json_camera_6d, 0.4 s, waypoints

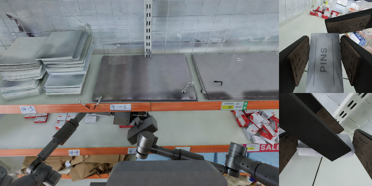R 17 140 1011, 2 -33 94, 81 -54 -21, 67. L 24 128 1025, 99 13 9, 1 50 -87, 35. Camera 918, -3 -68 -73
{"right": {"position": [0.017, 0.140, 1.011], "rotation": [-0.582, -0.771, -0.259, 0.813, -0.542, -0.214], "gripper": 0.067}, "left": {"position": [0.024, 0.128, 1.025], "rotation": [0.157, -0.858, -0.489, 0.013, 0.497, -0.868], "gripper": 0.035}}

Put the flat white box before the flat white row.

{"right": {"position": [0.017, 0.140, 1.011], "rotation": [-0.579, -0.774, -0.256, 0.815, -0.542, -0.204], "gripper": 0.078}, "left": {"position": [0.025, 0.129, 1.025], "rotation": [0.163, -0.855, -0.493, 0.011, 0.501, -0.865], "gripper": 0.027}}
